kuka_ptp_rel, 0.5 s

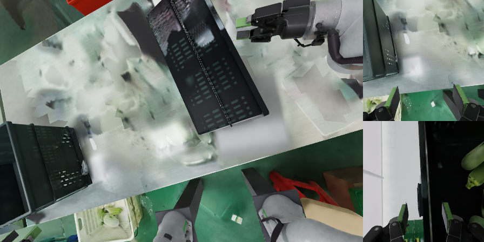R joints -78 71 87 -104 15 135 -6, 701 -224 378, 35 93 -11, 1 -12 -99, 59. L joints 11 -55 32 -138 11 112 35, 270 550 467, 47 2 -88, 1 -100 -2, 87. Camera 418 -84 857, 13 20 -97, -24 -94 -22

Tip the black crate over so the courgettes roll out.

R: PTP_REL {A1 0.15, A2 -0.51, A3 -0.27, A4 0.04, A5 0.56, A6 -0.13, A7 -0.34}
R: GRIP(59.3)
